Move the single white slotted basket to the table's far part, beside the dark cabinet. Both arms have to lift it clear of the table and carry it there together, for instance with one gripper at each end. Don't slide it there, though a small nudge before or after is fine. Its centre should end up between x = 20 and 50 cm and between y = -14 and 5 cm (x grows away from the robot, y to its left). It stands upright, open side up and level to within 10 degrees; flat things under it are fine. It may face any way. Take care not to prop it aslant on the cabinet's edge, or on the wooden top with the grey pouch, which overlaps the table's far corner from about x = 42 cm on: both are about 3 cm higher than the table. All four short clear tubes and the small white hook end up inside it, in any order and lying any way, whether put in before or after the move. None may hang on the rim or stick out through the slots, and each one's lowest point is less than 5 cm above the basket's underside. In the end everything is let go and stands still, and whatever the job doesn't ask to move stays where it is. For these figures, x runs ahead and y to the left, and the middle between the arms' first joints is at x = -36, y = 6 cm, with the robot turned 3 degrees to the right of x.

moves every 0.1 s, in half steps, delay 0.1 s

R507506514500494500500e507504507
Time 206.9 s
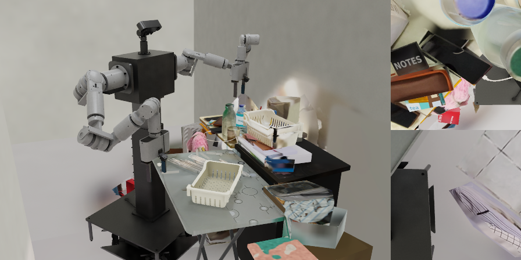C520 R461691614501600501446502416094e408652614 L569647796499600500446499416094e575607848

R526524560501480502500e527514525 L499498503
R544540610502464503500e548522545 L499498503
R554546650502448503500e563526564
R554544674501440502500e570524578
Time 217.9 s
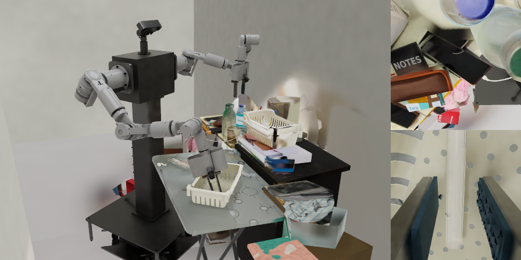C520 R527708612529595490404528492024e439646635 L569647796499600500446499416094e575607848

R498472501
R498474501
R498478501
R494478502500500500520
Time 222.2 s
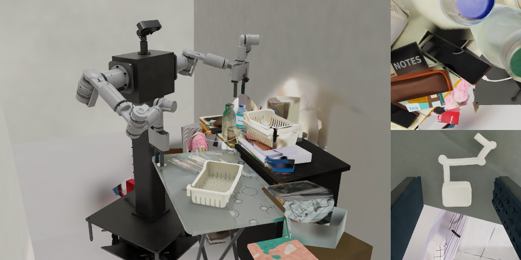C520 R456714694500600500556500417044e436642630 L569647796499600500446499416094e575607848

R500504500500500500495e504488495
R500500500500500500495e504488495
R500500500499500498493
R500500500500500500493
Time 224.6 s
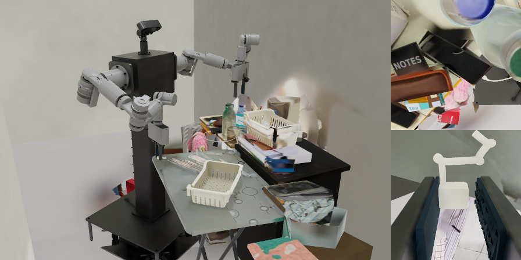C520 R456705694500600500556500417021e440633629 L569647796499600500446499416094e575607848

hold
R508498502501504497500e501500502
R534496503502512492500e502502503
R567490505503522486500e504506509
R597484504503532479500e509508516
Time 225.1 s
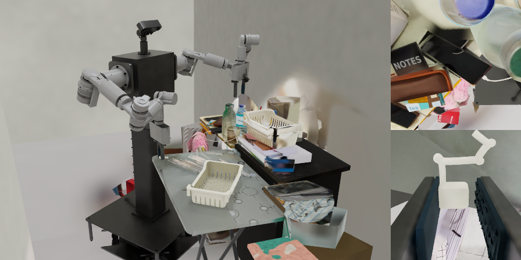C520 R463704694506600500548497412021e441634630 L569647796499600500446499416094e575607848

R620476498504540473500e509510520
R637466488505550472500e511512524
R650458475507560471500e514512527
R653450458507566468500e512512528
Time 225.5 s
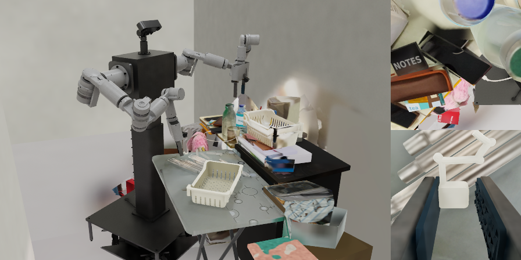C520 R493697691527596497510494401021e443636635 L569647796499600500446499416094e575607848

R647446438510572469500e513512530
R637446416511578470500e513512530
R619450397511582473500e514510534
R597458383510582476500e514510534
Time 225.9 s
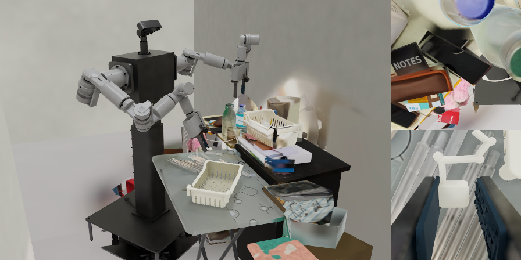C520 R523685674543589483453506412021e446638641 L569647796499600500446499416094e575607848

R569470375511582480500e514510534
R541486372510582486500e512508535
R515498373508580490500e513506533
R494510381507576493500e510506529
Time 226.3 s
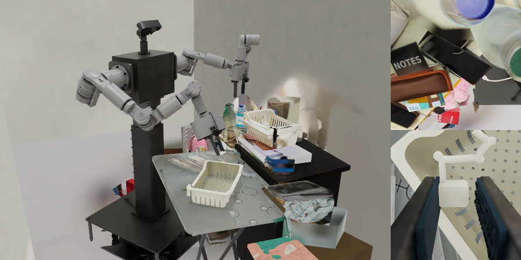C520 R534681646537585463412520458021e448640648 L569647796499600500446499416094e575607848

R474522394505570497500e510506529
R460530406503564501500e508504526
R452532423502556503500e507502524
R449532440501548504500e507502522
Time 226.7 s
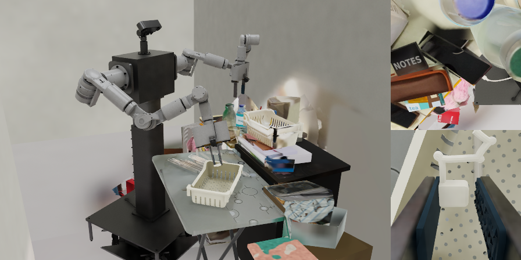C520 R526686625516586452402521506021e450641654 L569647796499600500446499416094e575607848

R451530453501540504500e504502517
R457526466499530506500e505502514
R466518479499522506500e504500509
R480510489499512503500e502500506
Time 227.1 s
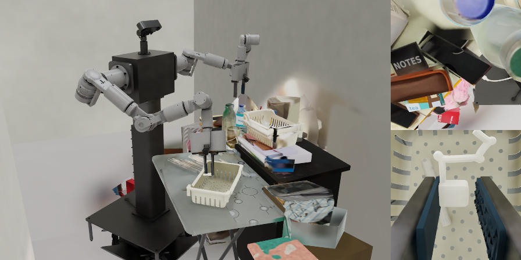C520 R517692617501587450406518529021e451641657 L569647796499600500446499416094e575607848

R495504496e501500502
hold
hold
hold
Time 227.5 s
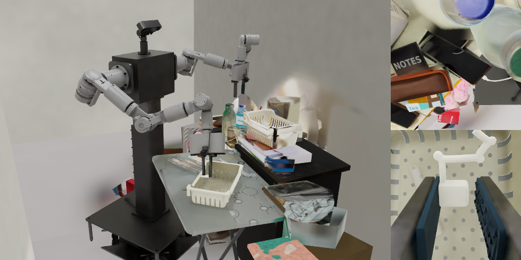C520 R516693617500587450407517531021e451642658 L569647796499600500446499416094e575607848

hold
R500512500
R502524499
R504528499
R504526499
R502520499
